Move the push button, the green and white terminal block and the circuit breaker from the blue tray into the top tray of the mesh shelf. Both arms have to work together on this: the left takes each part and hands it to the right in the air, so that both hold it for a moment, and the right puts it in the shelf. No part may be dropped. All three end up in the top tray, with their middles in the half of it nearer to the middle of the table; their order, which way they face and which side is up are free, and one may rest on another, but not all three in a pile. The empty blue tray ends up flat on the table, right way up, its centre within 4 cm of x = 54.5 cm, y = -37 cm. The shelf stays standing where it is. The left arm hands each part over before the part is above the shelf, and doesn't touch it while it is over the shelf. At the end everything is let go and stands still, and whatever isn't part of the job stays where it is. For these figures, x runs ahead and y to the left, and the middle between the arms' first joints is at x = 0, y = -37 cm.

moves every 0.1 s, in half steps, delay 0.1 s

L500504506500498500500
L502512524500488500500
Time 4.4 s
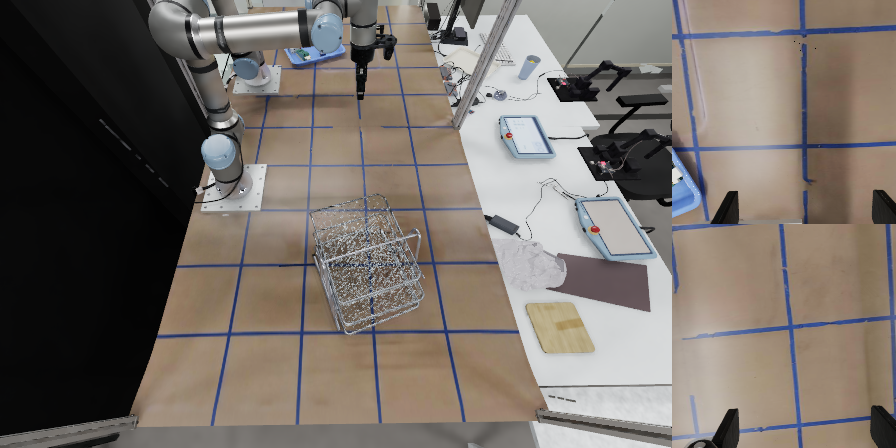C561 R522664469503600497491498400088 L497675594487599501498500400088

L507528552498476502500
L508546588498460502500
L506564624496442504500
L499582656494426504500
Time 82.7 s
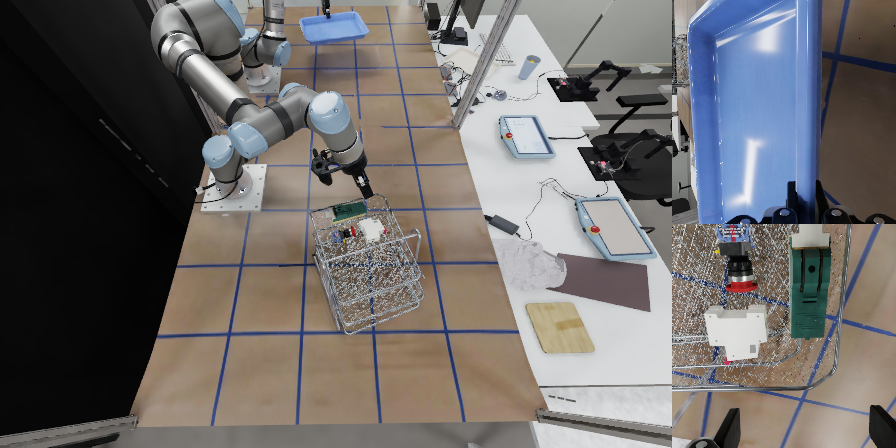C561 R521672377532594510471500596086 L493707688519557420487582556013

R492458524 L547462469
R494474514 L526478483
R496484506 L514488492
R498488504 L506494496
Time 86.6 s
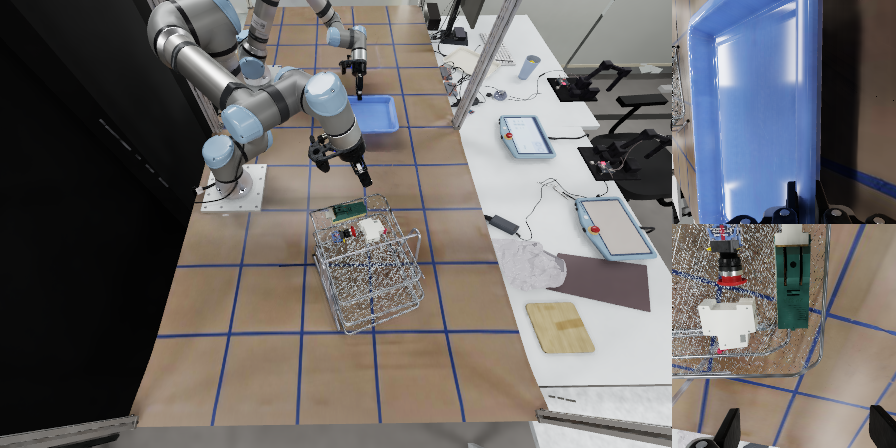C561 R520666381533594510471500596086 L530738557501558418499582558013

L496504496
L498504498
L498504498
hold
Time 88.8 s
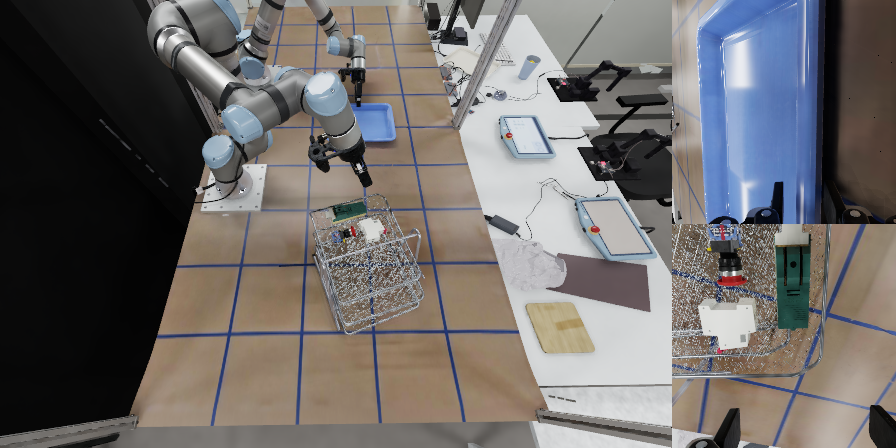C561 R520666381533594510471500596086 L529748557500557418499582557031

L501428576
L502402578
L501384574
L501386560
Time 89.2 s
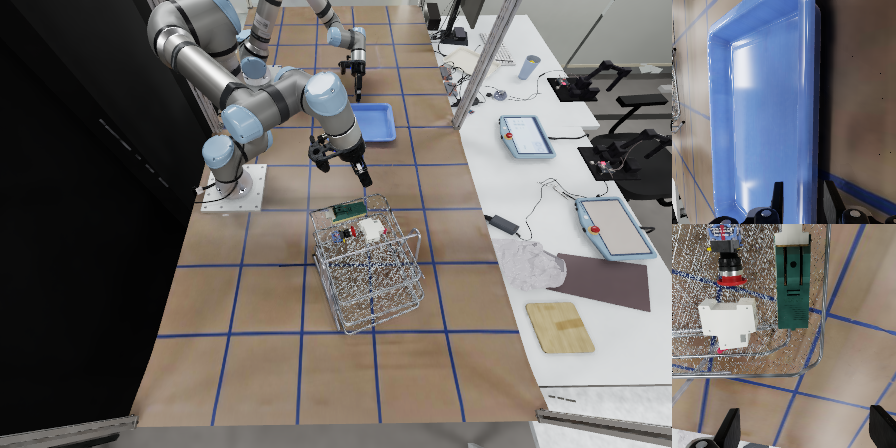C561 R520666381533594510471500596086 L529741564500557418499582557031

L501394550
L501422534
L500448522
L500470512
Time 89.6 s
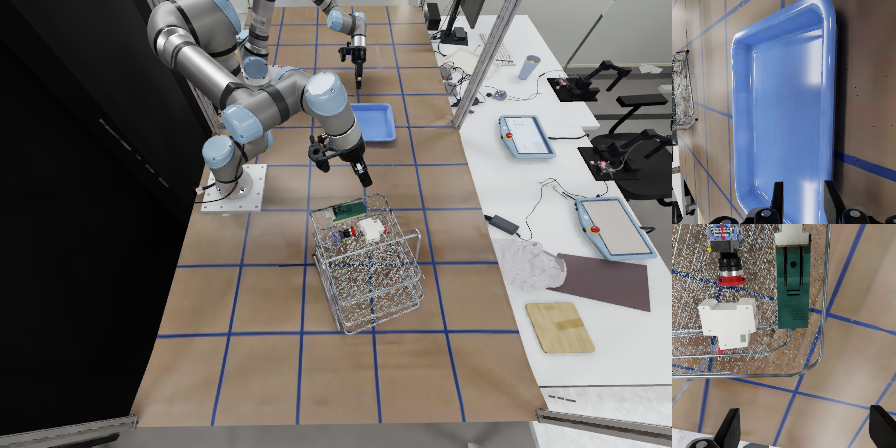C561 R520666381533594510471500596086 L529729570500557418499582557031

L500484506
L500492502
hold
hold
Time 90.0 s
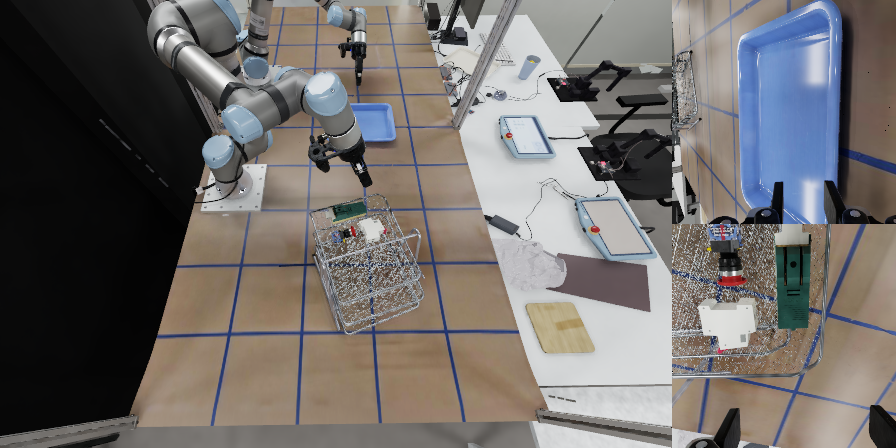C561 R520666381533594510471500596086 L529725572500557418499582557031

hold
L500504498
L500504498
L498504498
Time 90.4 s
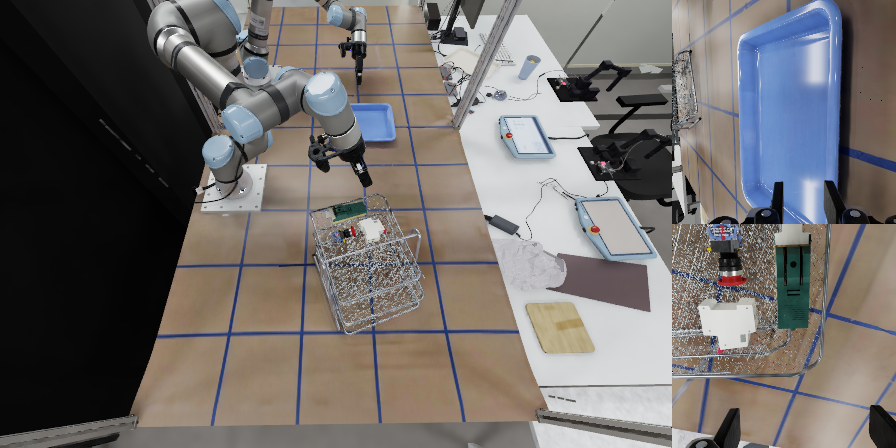C561 R520666381533594510471500596086 L529725572501557418499582557031

L498504498
L498504498
hold
hold
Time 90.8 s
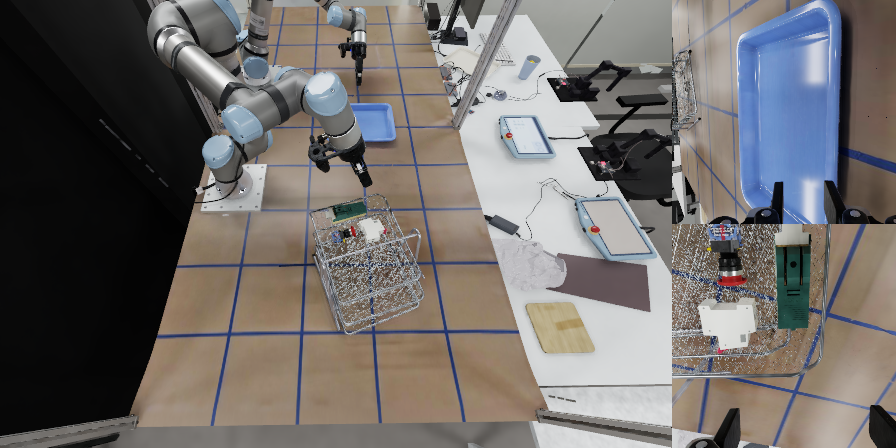C561 R520666381533594510471500596086 L529726572500557418499582557031

hold
hold
hold
hold
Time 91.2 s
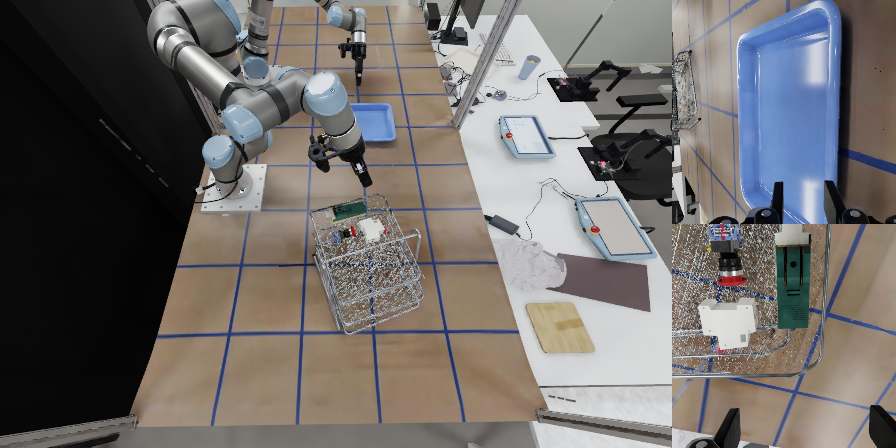C561 R520666381533594510471500596086 L529726572500557418499582557031

hold
hold
hold
hold
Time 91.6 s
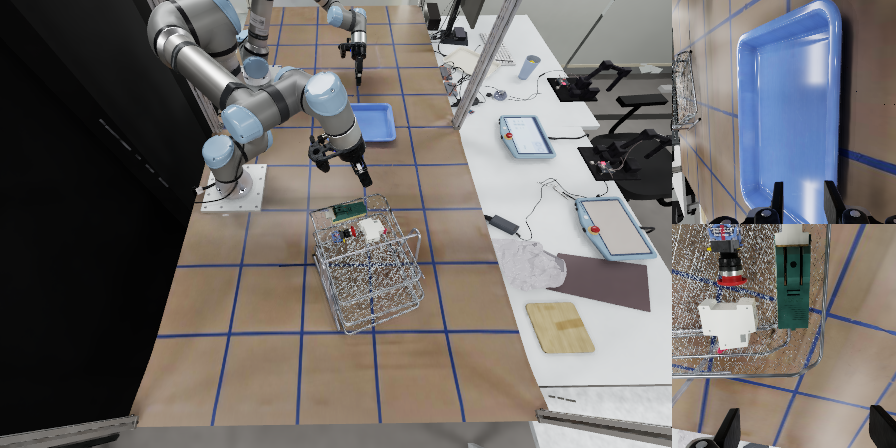C561 R520666381533594510471500596086 L529726571500557418499582557031

hold
hold
hold
hold
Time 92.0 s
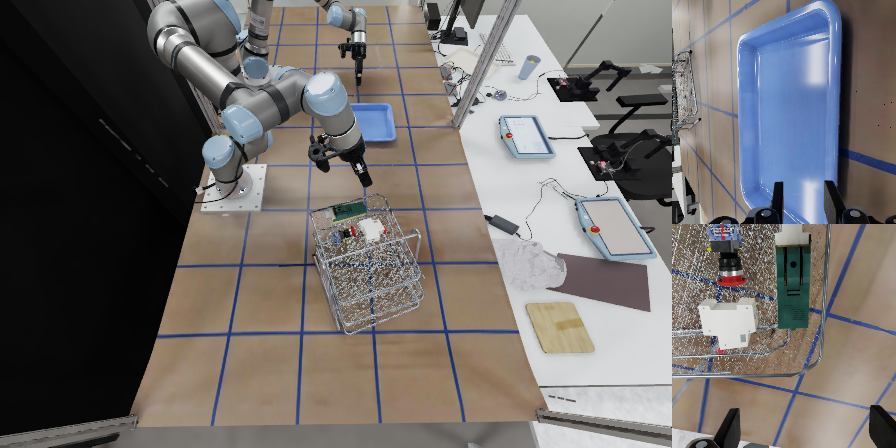C561 R520666381533594510471500596086 L529726571500557418499582557031

done
